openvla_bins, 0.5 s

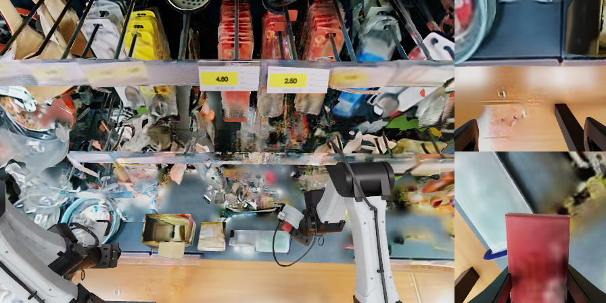R 244 278 969, -18 35 92, 53 -75 39, 36. L -380 317 856, 3 24 97, 100 0 -3, 76. Camera 1131, -2 -48 -88

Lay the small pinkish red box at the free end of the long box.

161 158 148 127 103 84 0 128 128 128 128 128 128 197
